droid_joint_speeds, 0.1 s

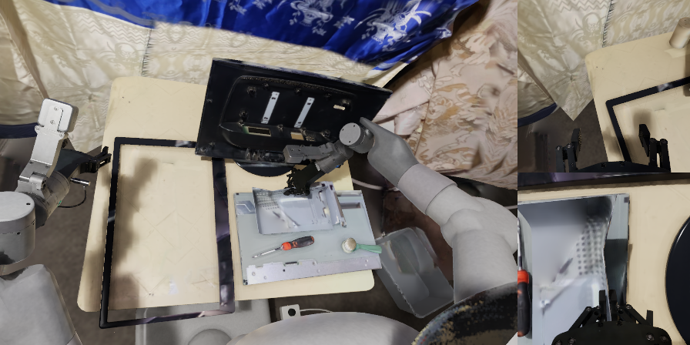R joints 66 37 -98 -51 33 0 71, 426 -195 64, -25 46 -85, 97 9 -23, 4. L joints 3 15 -21 -116 13 55 -50, 466 323 236, 79 -20 -58, -25 -97 -2, 70. Camera 140 197 871, 37 -33 -87, -13 -94 31

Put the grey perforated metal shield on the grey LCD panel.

[-0.01, -0.02, -0.01, 0.04, -0.01, -0.03, -0.01, 1.00, 0.00, 0.00, 0.00, 0.00, 0.00, 0.00, 0.00, 0.00]
